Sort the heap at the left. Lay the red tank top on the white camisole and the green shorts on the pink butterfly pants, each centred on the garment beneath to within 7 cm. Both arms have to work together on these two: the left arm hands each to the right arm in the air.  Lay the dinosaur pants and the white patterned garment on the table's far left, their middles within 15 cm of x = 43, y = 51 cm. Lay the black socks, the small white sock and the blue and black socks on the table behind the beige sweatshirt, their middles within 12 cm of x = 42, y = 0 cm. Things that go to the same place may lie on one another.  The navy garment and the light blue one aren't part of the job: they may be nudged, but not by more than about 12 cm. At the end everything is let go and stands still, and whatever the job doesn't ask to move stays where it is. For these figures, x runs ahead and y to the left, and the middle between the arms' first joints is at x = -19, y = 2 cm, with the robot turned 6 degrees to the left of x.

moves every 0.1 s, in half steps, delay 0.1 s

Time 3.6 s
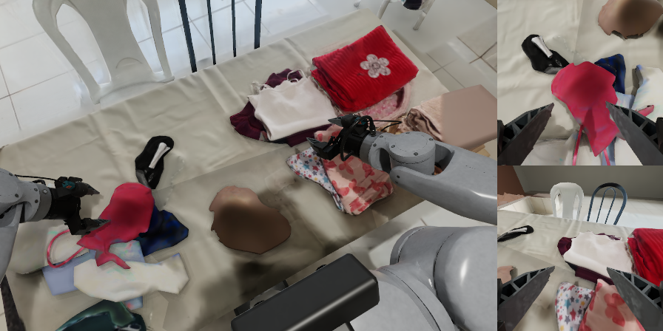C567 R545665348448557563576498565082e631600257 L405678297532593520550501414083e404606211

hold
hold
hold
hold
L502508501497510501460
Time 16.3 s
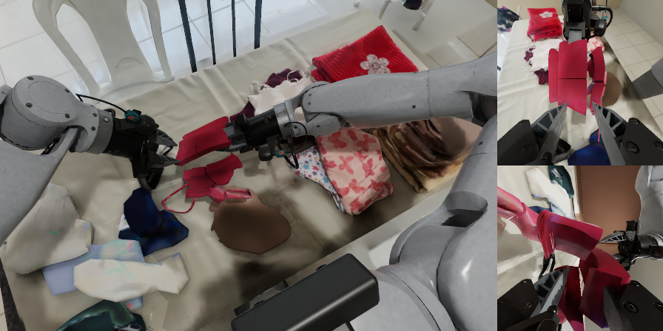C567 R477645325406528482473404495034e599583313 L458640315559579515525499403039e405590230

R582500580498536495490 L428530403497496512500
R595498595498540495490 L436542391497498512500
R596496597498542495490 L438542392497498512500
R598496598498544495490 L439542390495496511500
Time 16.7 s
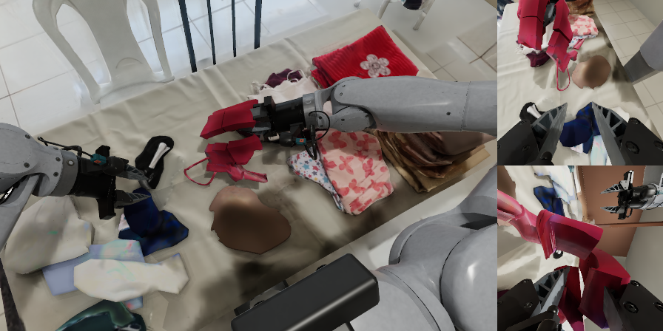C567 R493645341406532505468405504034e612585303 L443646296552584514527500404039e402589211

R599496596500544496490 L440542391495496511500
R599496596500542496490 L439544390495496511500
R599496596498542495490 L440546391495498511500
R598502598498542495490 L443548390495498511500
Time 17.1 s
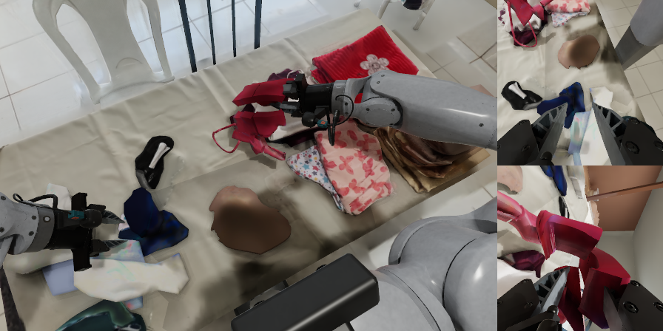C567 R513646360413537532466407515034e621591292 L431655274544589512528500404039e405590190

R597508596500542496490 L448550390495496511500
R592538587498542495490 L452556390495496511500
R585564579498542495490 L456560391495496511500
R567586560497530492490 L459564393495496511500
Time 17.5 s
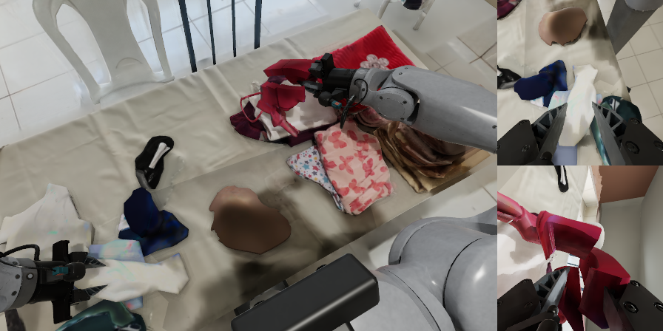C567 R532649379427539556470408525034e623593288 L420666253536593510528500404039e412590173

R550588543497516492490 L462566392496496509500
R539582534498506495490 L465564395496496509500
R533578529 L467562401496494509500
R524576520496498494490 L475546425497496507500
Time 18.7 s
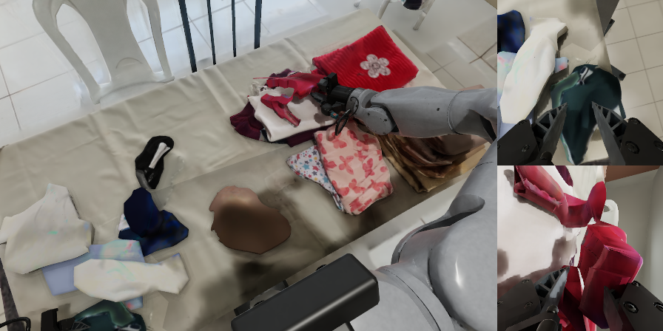C567 R545680394436540565471409528034e607592308 L409684224525597507531499405039e424587158

R501518487
R501518487
R501518487
R501516489
R502512492
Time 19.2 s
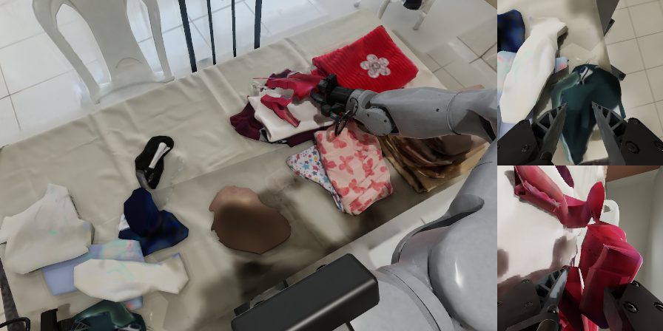C567 R545680393436541565471409529034e607592308 L409684224525597507531499405039e424587158

R502512492
R502512492
R502512492
R502512492
R502510492
R503510493
R503510493
R503510493
R503510493
R503510493
R503510493
R503510493
R503510495
R504510495
R504510495
R504510495
R503510493
R503510493
R503508495
R504508495
R504508495
R504508495
R504508495
R504508495
R504508495
R504508495
R504508495
R504508495
R504508495
R504508495
R504508495
R504508495
R504508495
R504508495
R504508495
R504508495498500499540 L508524497
R504508495498500499540 L514550493
R503506497498500499535 L521564492
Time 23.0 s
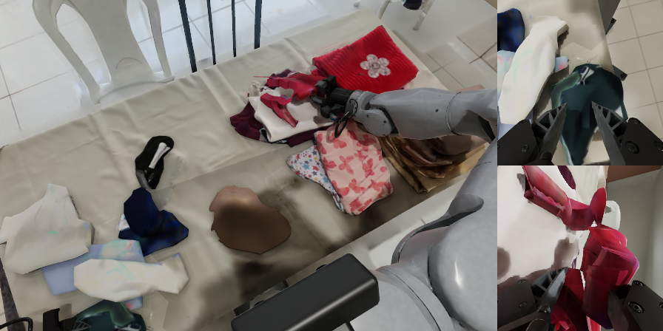C567 R545682392436542564470409530050e607592308 L409687224524597508531500405039e424587158

R497492505502500501514 L523566498
R514482489 L516550499
R534476469 L508532497
R562472447 L503516497
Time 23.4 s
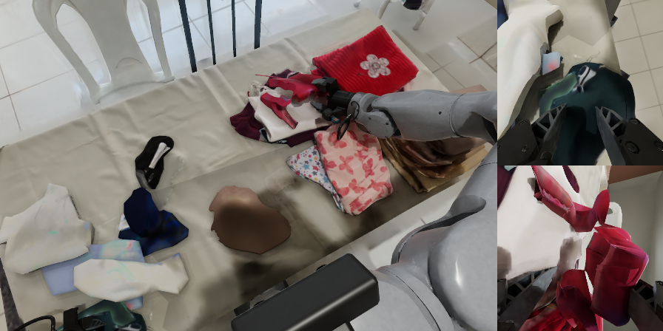C567 R547682389435543563468410530074e610592305 L412698224525597508531500405039e420588162

R575466438 L504508495
R566466449502506505500 L503504495
R552468464501506507500 L503504495
R527478484502504505500 L503504495
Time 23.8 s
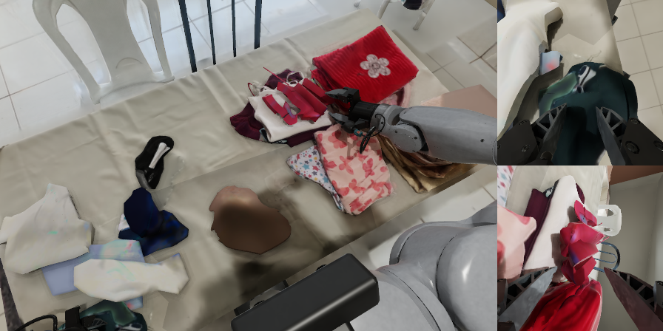C567 R559678377435544562468410530074e623593288 L412699224525597508531500405039e419588163

R513486501503504503500 L503504495
R500492504 L503504495
R498494504 L503504495
R498494504 L503504495
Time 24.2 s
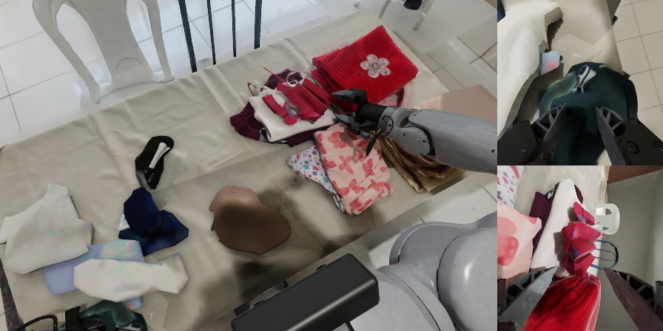C567 R561677376436543564469410530074e626595283 L412699224525597508531500405039e419588163

R498494504 L503504495
R499496502 L503504495
L503504495
L503504495
L503504495
L503504495
L503504495
L503504495
L503502495498498499461
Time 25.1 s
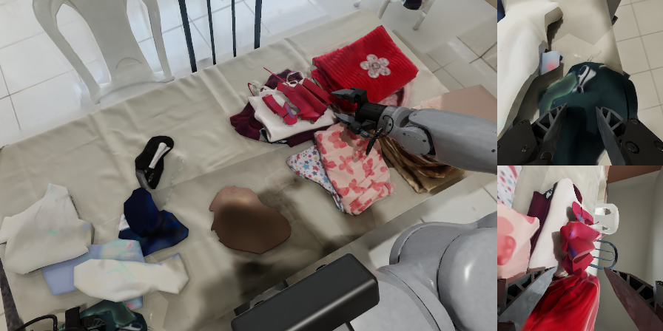C567 R561676376436542564470409530074e626595283 L412699224525597508531500405039e419588163

L503498495498498499461
L501498498500500500474
L500500500500500500481
L500498500500500500482
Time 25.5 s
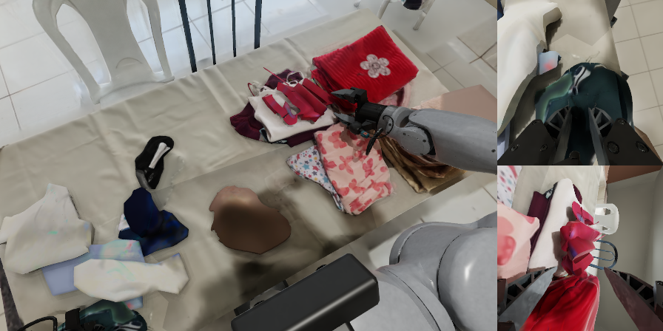C567 R561676376436542564470409530074e626595283 L413699223525596508532499405019e420588162

L500498500500500500482
L499494502
L501490503
L501474503
L499458502
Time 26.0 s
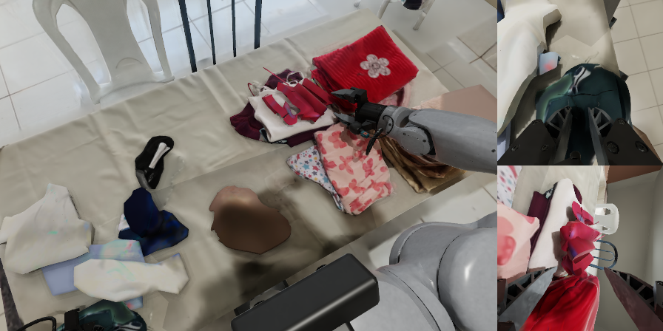C567 R561676376436542564470409530074e626595283 L413697223526596507532499405019e420588162

L497454505
L499456506
L499474506
L498490504502500501484
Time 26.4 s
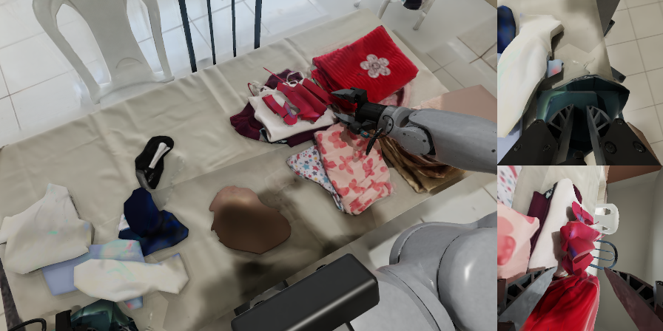C567 R561676376436542564470409530074e626595283 L413690223525596507532499405016e424587158

L499498502500500500486
L501498503500502500486
L500498504502502501486
L500498504
hold
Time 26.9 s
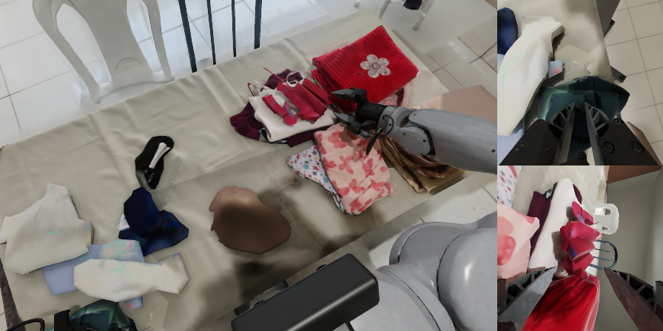C567 R561676376436542564470409530074e626595282 L413689223525596508532499405015e424587158

hold
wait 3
R492480490501492503509 L500474500
R481458478500484504509 L501448503
R468432461503476508505 L512414521502500496490
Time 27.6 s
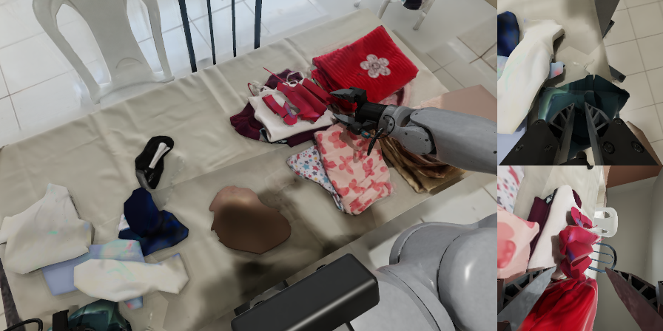C567 R559674374432542560469409528080e627596280 L413685223525596507531499405015e425587157

R454418443504466511500 L522390534502502492490
R440430421505462513500 L532384555505504489490
R431448411505462513500 L538388566507506490490
R424472398501460512500 L555416585505508489490e457492540
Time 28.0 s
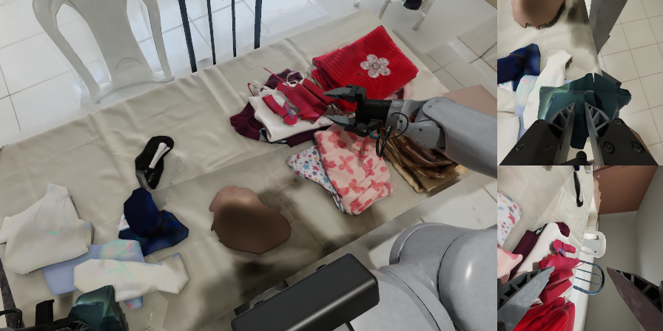C567 R548659361416535542470406518082e629599272 L419664231533594508530498405015e426587157

R420482397502460510500 L566440601506506487490e441492561
R416488395502460510500 L580468603504508486490
R415488392502460510500 L583480607503508488490
R415488392500460509500 L588484609502510486490
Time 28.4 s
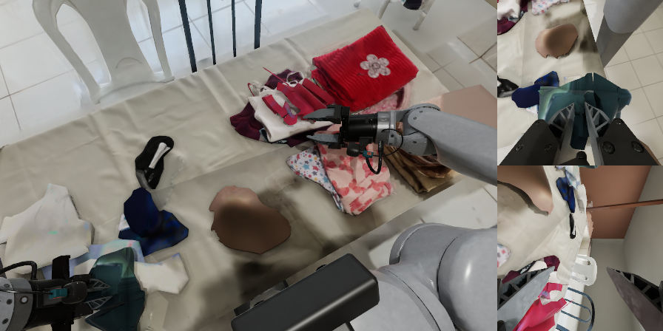C567 R532655340405527518474404507082e629598272 L432653251541591511528499404015e416588168

R414488390500458509500 L587484613504508486490
R417488393502460510500 L583484611504506486490
R421488399502462510500 L584484609504508486490
R441492424499470506500 L583484611503508488490
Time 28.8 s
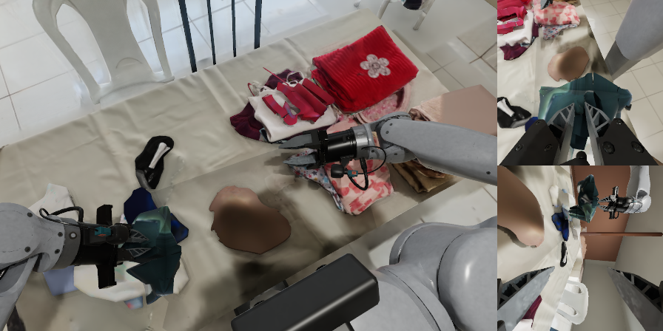C567 R515651320402519492481402499082e627596280 L449650273550586511523499403015e405592190

R458498443499478502500 L585484612503506488490
R480502471500488500500 L583484607504506486490
R493504486 L579486601502506486490
R501506498 L559490576501504489490
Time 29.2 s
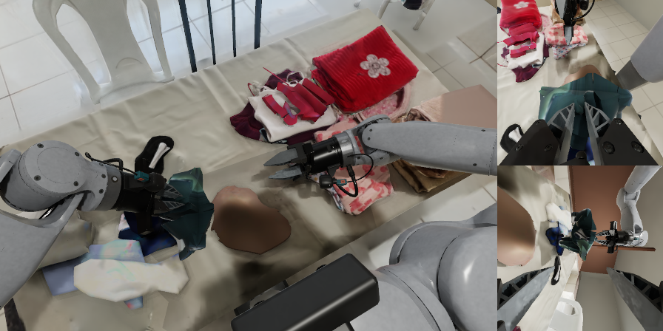C567 R508650310404517479484401496082e623593288 L465647294557581511519500402015e402595214

R501506498 L545494556501504494490
R501504498 L522498528
R501504498 L509500509
hold
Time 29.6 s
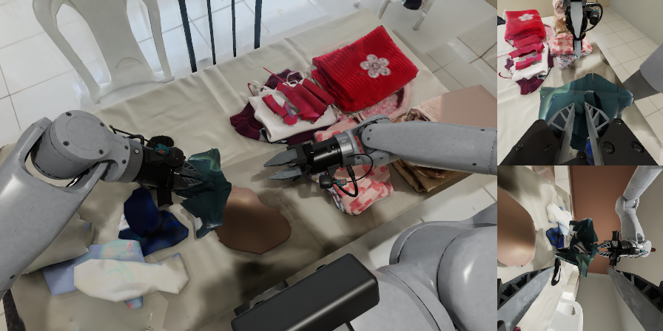C567 R508650310404517479483401496082e623593289 L473646304561579510517500401015e404597226

hold
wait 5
R478502510
R454504518
R426506521
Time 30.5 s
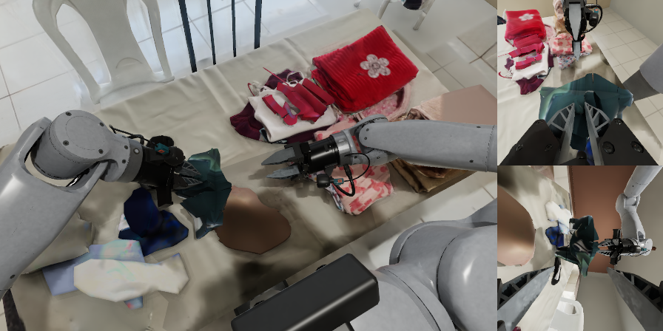C567 R506650312403517480483401497082e620592293 L473646304561579510517500402015e404597226

R409508524
R402508512
R403510499
R409510487
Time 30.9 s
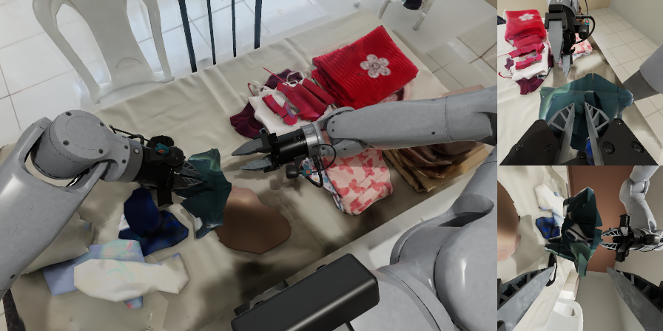C567 R488651317403517481483401497082e605588309 L473646304561579510517500402015e404597226

R413508479
R426506479
R440504481
R469504490
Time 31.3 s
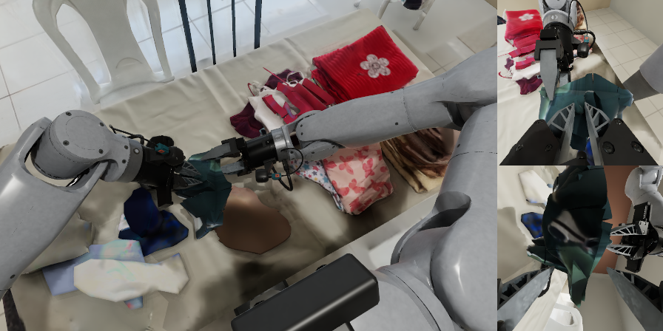C567 R473653315404517480483402497082e592588318 L473646304561579510517500402015e404597226

R489500495
hold
hold
hold
R499498502502500501460
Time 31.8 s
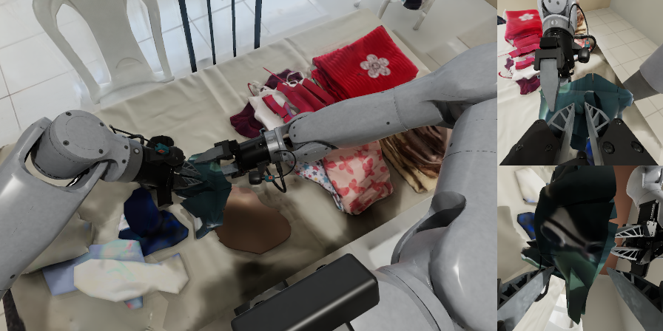C567 R470653314404518479483402497082e589589319 L473646304561579510517500402015e404597226

R500498500500500500460
R500498500500500500460
R500498500500500500460
R500500500500500500460
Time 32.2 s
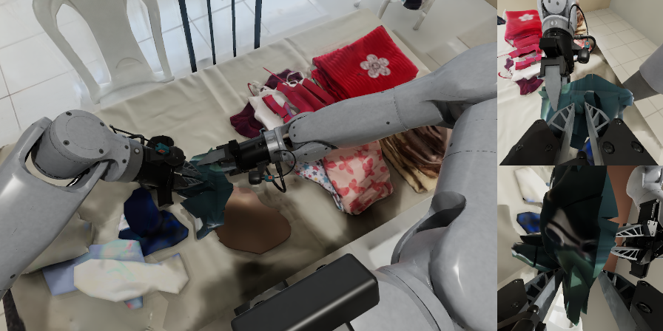C567 R470653314404517479483402496047e589589319 L473646304561579510517499401015e404597226

R500500500500500500460
R500500500500500500460
hold
hold
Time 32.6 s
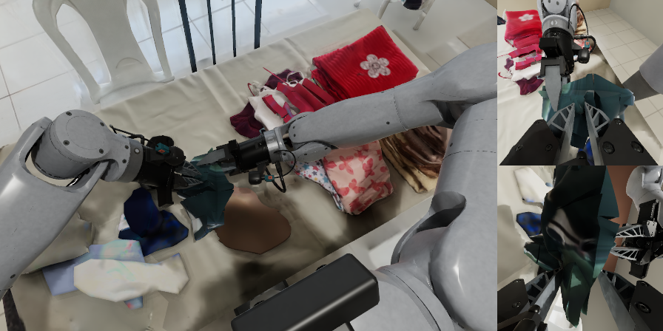C567 R470653314404517479483402496046e589589319 L473646304561579510517499401015e404597226

hold
hold
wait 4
L500500500500500500518
L500500500500500500518
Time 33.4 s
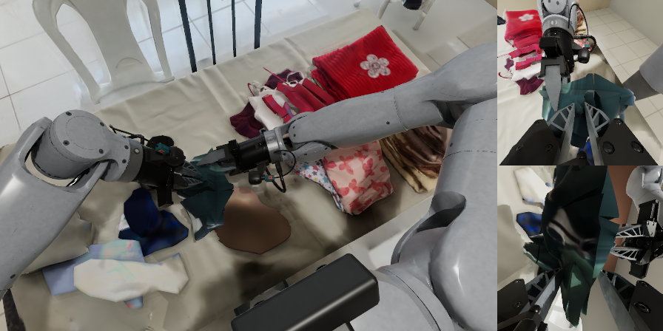C567 R470653314404517479483402496046e589589319 L473646304561579510517500401016e404597226

L500498500500500500515
hold
hold
hold
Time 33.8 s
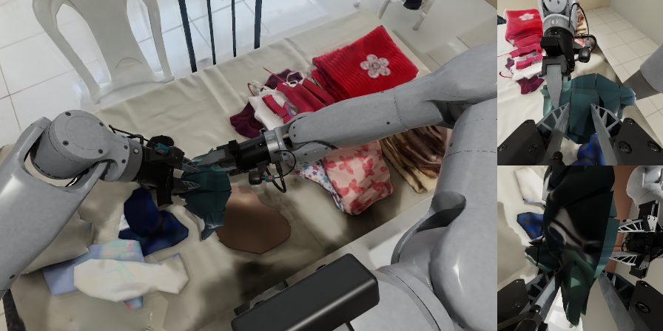C567 R470653314404518479483402496046e589589319 L472646304561579511517500402032e404597226

hold
hold
hold
L480488495
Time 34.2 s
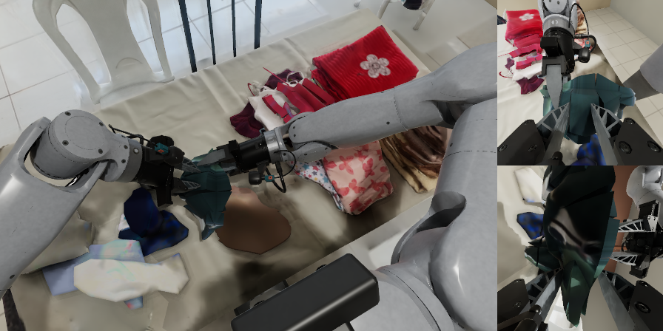C567 R470653314404518479483402496046e589589319 L472646304561579511517500402032e404597225

L458478491498498499500
R525500507501504498490 L414478486497480501500
R550500516501508498490 L387484478495466502500
R590502529498514495490 L378504468491448505500
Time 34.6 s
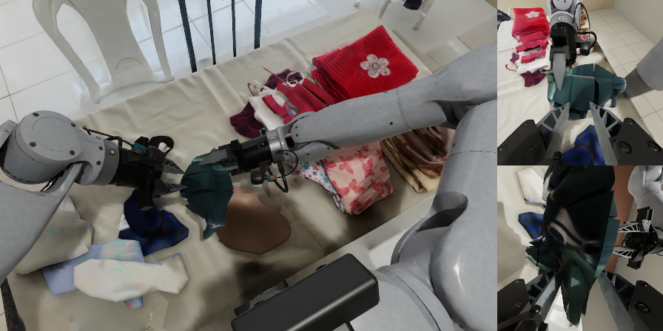C567 R473653314404518480482402496046e593588317 L461642301560579513525497403032e403595219

R613500537499518493490 L384522466489438506500
R629498545499522493490 L389534459487436505500
R632494548498524495490 L389536459487436505500
R636494550498526495490 L389536459489438506500
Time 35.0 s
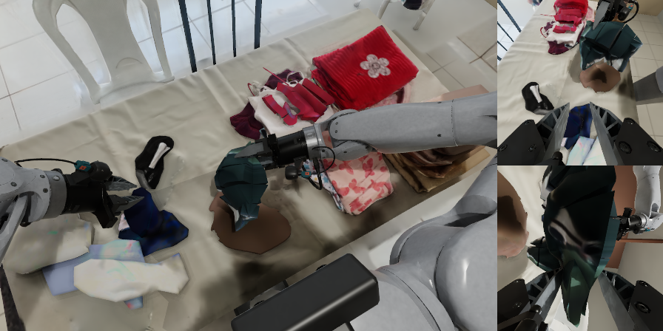C567 R495654320404524489476403498046e611589303 L438646295547583530563492423032e403593199

R636492550500526496490 L391534460489438506500
R635492552499526497490 L391536458487436505500
R634492553499526497490 L393536459487436505500
R637498551500526496490 L394542462487438505500
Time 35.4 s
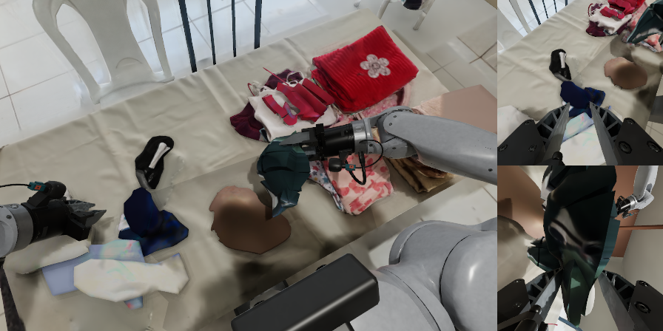C567 R521653328404529502471404503046e628598276 L415653288527587541591490460032e406591186

R640502545499524493490 L395548465485438504500
R639504542499524493490 L399558471485436504500
R637504542499524493490e507482452 L403564477487436505500
R638510540497524492490e505472469 L407574481485438504500
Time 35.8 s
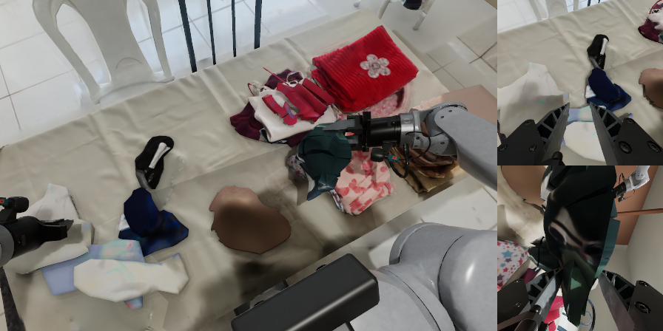C567 R548653337407532516468405507046e631602259 L394662283505591541599491507032e407591183

R638520535496520489490 L411580487485438504500
R632542533498522490490 L417580493487442505500
R626556537498522490490 L422578492487444505500
R609574531497520492490e500480538 L443562495490458502500
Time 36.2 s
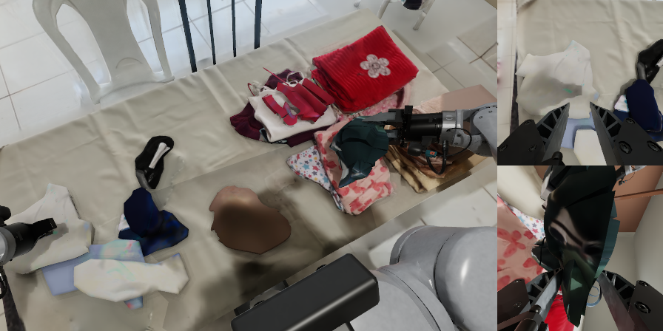C567 R574658345412539529464408513046e631600257 L375677281486594530587497550032e405594189

R597582529499518493490e498472561 L461546498493472501500
R560598508495510491490 L481524498496486500500
R530592501494504493490 L495510497
R517592488493500492490 L499504497
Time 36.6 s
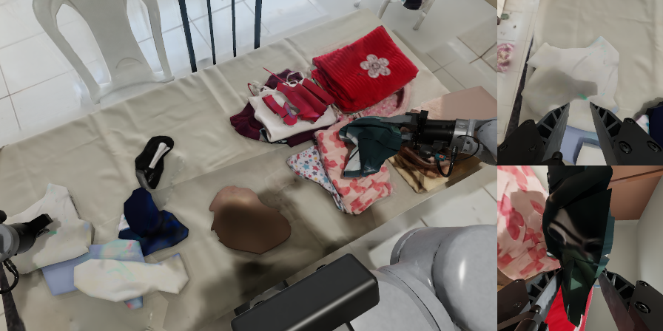C567 R588669351417538540465408515046e631597264 L368684281481595524577500564032e404597195

R518606489493500492490e479492592 L499502497
R519608487493498490490e479490592
R523612480493494486490
R524612480496492485490e480502581
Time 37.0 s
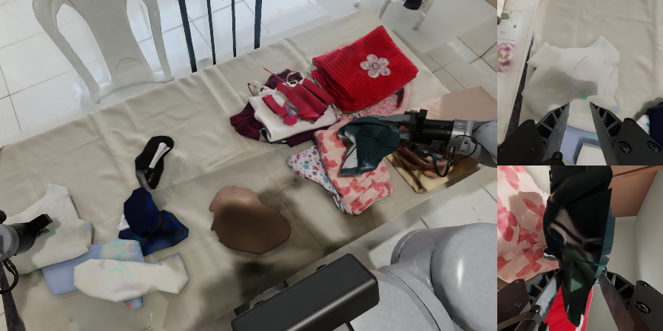C567 R588668352416536541468407517045e631596265 L368684280481595524577500564032e404597195

R524610480496492485490e480502581
R525612483498492486490e479502583
R525612483498494486490e479502583
R526610481496492485490e480502581
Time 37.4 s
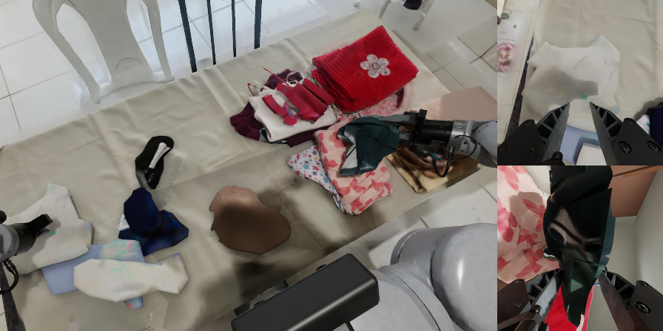C567 R587668352416536541468407517045e631597265 L368684280481595523577500564032e404597195

R526612481496492485490e479502583
R526612481496492485490e480502581
R528610482496494485490e480500581
R527612484499494484490e479500583
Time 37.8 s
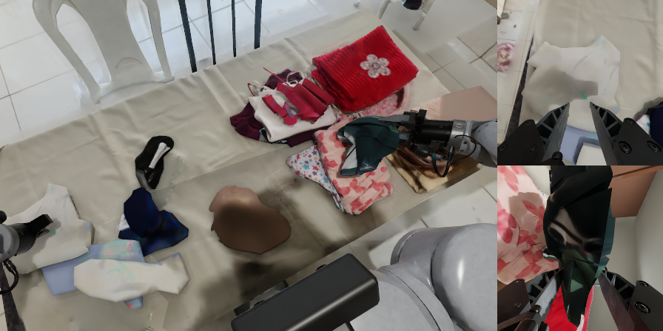C567 R587668352416536541469407517045e631597265 L368684280481595523577500564032e404597195

R528612482497492483490e479500583
R529610480496492485490e480502581
R528612482496494485490e479502583
R528608482496494485490e480502581
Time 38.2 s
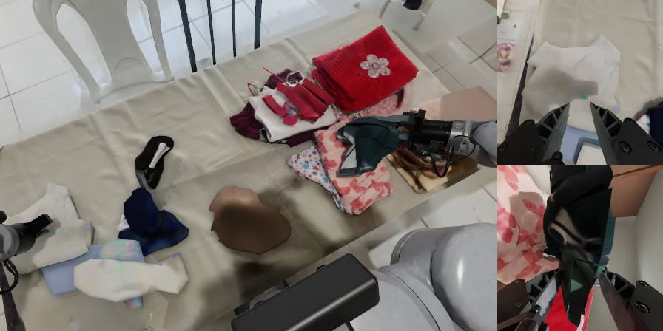C567 R587668352416536541468407517045e631596266 L368684280481595523577500564032e404597195

R530610483496494485490e479502583
R529608480496492485490e481504579
R530610483496492485490e480504581
R500500500500500500490
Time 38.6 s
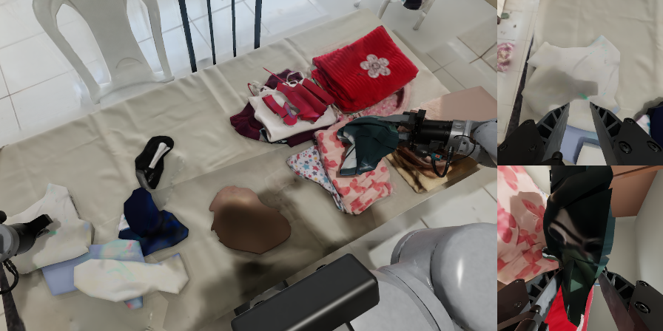C567 R587668352416536541468407517045e631596265 L368684280481595523577500564032e404597195

R500500500
R502506496
R503512488
R503512488
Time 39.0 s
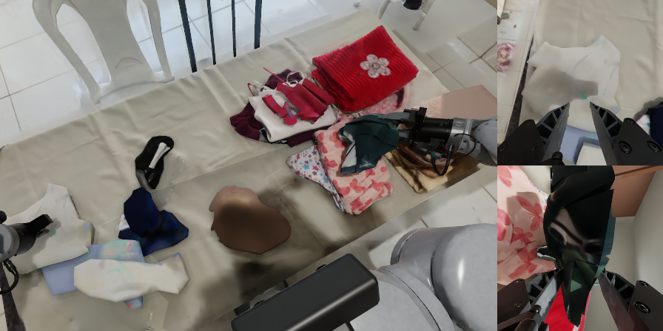C567 R587667353416535542469406516045e631597265 L368684280481595523577500564032e404597195

R503514488
R503514488
R503514488
R506516477
R511518463
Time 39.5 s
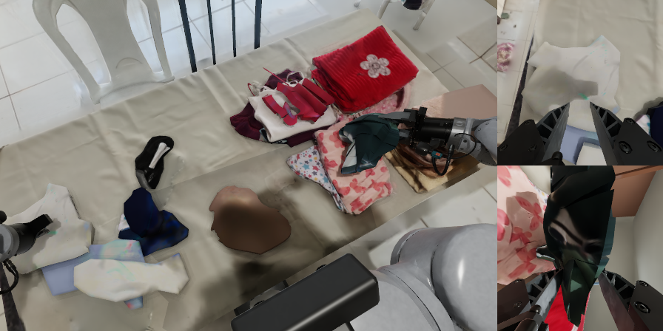C567 R586666353416535542469406515045e631597264 L368684280481595523577500564032e404597195

R515518454
R519520454e503480484
R519518458e502474490
R514518460
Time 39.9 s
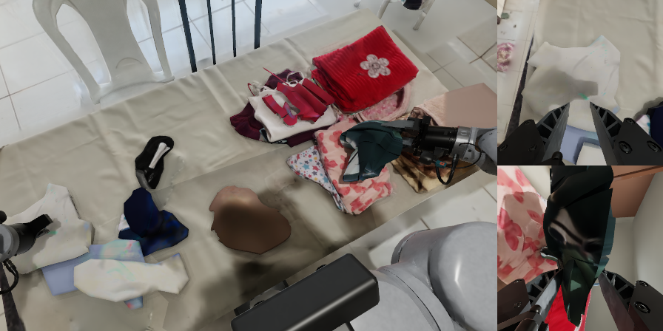C567 R588667346416535542469406516045e632595260 L368684280481595523577500564032e404597195

R507510475
R505502489
R502502496
R502502496
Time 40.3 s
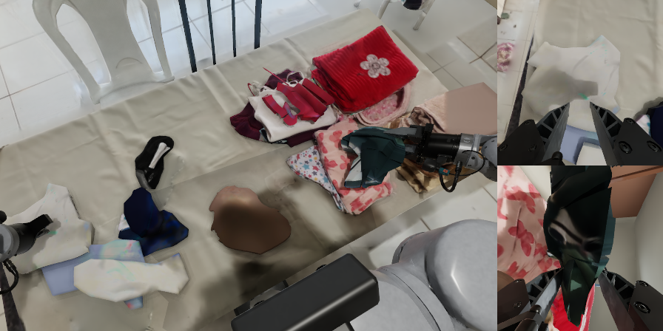C567 R589669343416536541468407517045e632593259 L368684280481595523577500564032e404597195

R500502496
R500504496
hold
hold
hold
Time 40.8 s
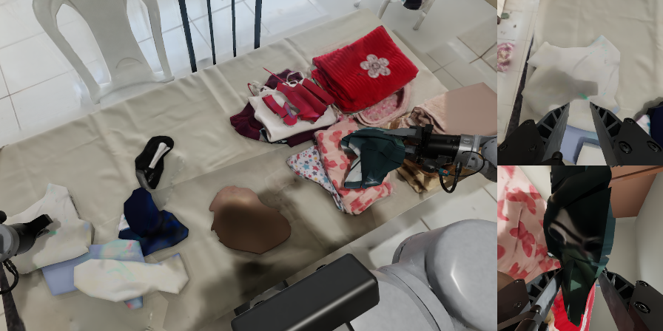C567 R589669342416536541468407517045e632593259 L368684280481595523577500564032e404597195

hold
R500500500500500500530 L499518502500498500511
R500500500500500500530 L497538503500496500511
R500500500500500500526 L497556507500496500506
R500500500500500500506e500486515 L493562510502496501500
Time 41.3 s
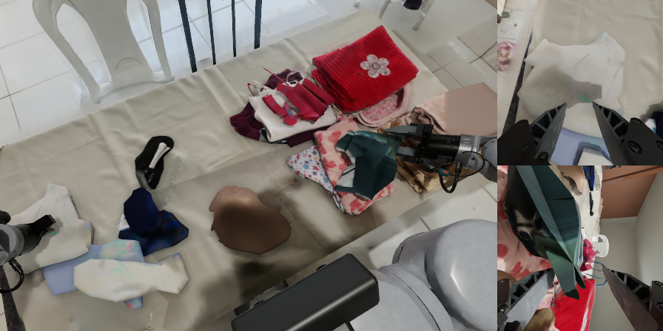C567 R589669342416536541468407517071e632593259 L367689281480595523575500566042e403599197

R508520497497500497500e497486525 L496552509
R513544491495498491500 L496538505
R533548482495500491500 L498524504
R547544475497500492500 L501522498
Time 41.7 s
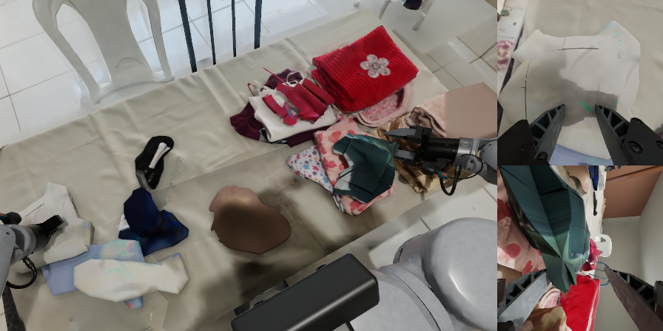C567 R592674341418539541465408519074e632592262 L366697283479595524575500567042e403602201

R570522468 L503516497
R583500464 L506512496
R578460470e502474486 L508510497
R565430475e504456469 L508508497
